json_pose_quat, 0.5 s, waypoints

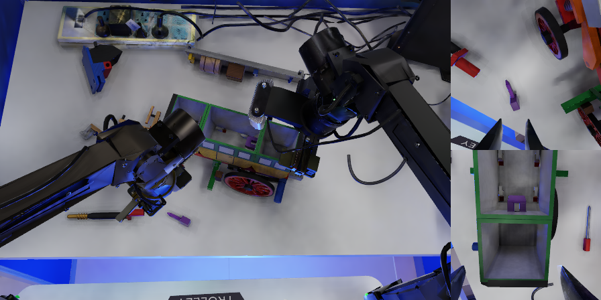R 291 -151 181, 8 25 -97, 95 -31 0, 86. L 222 61 108, 7 -9 -99, 67 -74 11, 22. Camera -4 10 856, 38 -7 -92, -4 -100 6
{"right": {"position": [0.291, -0.151, 0.181], "rotation": [0.079, -0.802, -0.582, -0.105], "gripper": 0.086}, "left": {"position": [0.222, 0.061, 0.108], "rotation": [0.055, 0.932, 0.358, 0.016], "gripper": 0.022}}

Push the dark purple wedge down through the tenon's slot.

{"right": {"position": [0.291, -0.152, 0.181]}, "left": {"position": [0.204, 0.051, 0.045], "rotation": [0.011, 0.861, 0.508, -0.003]}}
